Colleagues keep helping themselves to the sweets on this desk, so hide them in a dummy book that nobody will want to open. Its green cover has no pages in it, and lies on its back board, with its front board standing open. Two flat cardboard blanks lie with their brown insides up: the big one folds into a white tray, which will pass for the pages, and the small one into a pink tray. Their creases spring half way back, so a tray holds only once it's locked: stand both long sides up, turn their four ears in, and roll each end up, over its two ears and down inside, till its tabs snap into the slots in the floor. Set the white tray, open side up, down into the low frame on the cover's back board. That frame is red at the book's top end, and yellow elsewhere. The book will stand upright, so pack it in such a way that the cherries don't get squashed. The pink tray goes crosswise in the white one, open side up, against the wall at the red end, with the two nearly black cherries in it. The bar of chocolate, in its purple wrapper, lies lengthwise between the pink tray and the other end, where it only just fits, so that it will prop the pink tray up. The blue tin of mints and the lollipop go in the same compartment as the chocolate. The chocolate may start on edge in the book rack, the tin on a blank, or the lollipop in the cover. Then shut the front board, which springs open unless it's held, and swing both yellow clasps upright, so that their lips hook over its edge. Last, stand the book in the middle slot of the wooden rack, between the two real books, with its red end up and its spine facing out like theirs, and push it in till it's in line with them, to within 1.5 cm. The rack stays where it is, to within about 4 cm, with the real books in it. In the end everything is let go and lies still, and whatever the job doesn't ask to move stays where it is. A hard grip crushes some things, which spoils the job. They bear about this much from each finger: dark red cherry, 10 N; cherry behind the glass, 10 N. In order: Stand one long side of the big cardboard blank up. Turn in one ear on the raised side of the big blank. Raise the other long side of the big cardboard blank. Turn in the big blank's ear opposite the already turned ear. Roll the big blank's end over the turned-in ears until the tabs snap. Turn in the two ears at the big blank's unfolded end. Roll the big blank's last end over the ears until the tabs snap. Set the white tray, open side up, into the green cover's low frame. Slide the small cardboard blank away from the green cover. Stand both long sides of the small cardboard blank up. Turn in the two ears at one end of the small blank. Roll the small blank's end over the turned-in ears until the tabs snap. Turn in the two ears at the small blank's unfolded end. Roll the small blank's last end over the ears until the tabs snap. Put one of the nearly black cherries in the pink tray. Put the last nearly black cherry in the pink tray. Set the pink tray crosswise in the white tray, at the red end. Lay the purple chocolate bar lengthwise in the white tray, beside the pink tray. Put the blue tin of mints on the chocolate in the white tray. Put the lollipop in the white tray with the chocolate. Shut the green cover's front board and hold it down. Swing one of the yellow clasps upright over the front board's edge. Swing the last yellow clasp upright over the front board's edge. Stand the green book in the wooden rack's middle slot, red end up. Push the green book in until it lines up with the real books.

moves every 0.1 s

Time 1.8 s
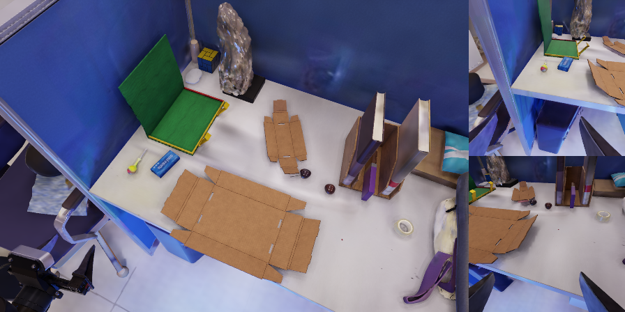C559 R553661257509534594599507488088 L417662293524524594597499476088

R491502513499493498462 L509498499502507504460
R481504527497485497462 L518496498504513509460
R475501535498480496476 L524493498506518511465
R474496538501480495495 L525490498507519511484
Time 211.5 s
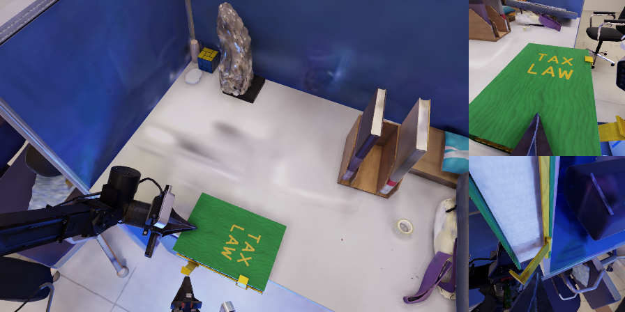C559 R476679279492533594483593467000 L479672304594529485484500401000

R500492514 L500504500
R504492512 L500504500
R502492510 L499504500
R502493509 L499504500
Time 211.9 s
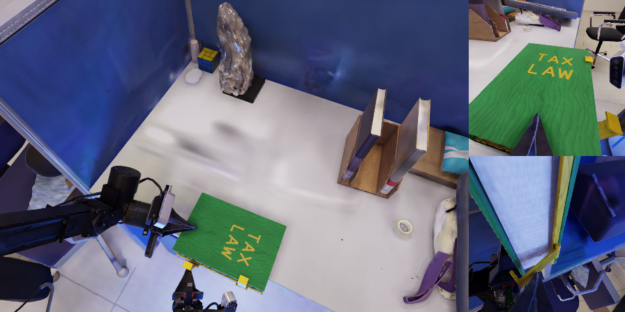C559 R477677282492534594485592465000 L479672304594529485484500401000

R501493507 L500504501
R501494507 L500504500
R502494508 L499504500
R502494508 L499504500
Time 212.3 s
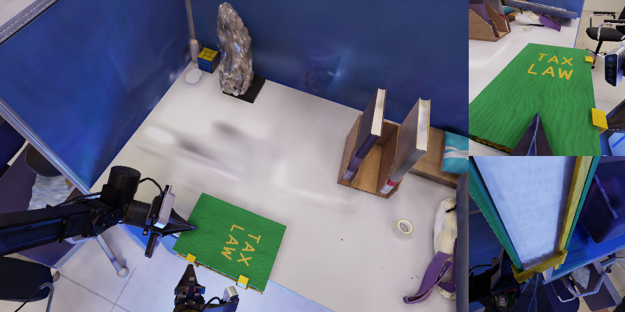C559 R478677285491534593485592465000 L479672304594529485484500401000

R501495506 L500504500
R500495503 L500504500
R500495503 L500504500
R500495503 L500504500
R500495503 L499504500
R500495503 L500504500
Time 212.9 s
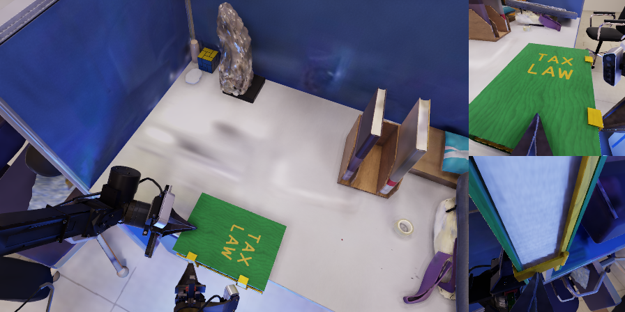C559 R478677285491535593486592464000 L479672304594529485484500401000

R500495503 L500504501
R500496502 L499504500
R501497502 L499504500
R502498502 L500504500
R502498501 L500504500
R502498501 L499504500
R502498501 L499504500
R501498501 L500504500
R502499501 L499504500
R505495488501501500540 L496495501499499502540
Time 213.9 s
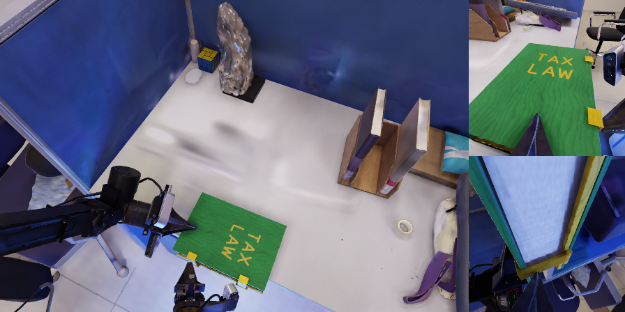C559 R478675285490534594485592465005 L479672304594530486485501401005

R508491474501500500540 L493486503499499502540
R516486471503495494540 L487477500501499503540
R518488472503487489540 L485468499506499502540
R520486479504483485540 L482471493512496503540
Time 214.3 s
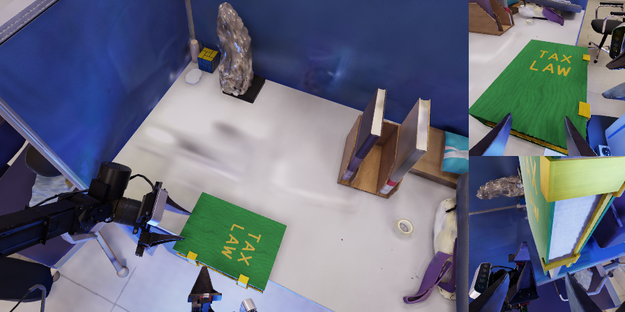C559 R488667278491527596492596472067 L474667304592538490489502401065

R518486484505480483528 L480481487516494505530
R516487486505479482511 L484489485517493507514
R515487485505479481500 L489491487518493507500
R513488487505478481500 L497492489519492506500
